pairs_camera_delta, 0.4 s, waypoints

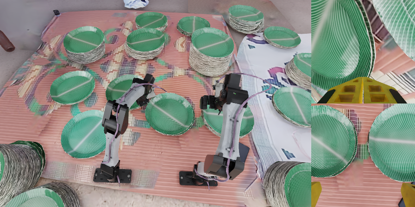R 287 9 824, 0 13 99, 100 6 -1, 94. L -105 -12 1075, -23 30 92, 49 86 -16, 0. Camera 982, 0 -57 -82

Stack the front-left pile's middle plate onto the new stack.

R: position x=+0 y=+0 z=+0 grip=+1 | L: position x=-31 y=+2 z=-9 rotation rx=-3.3 ry=+6.8 rz=+8.5 grip=+14
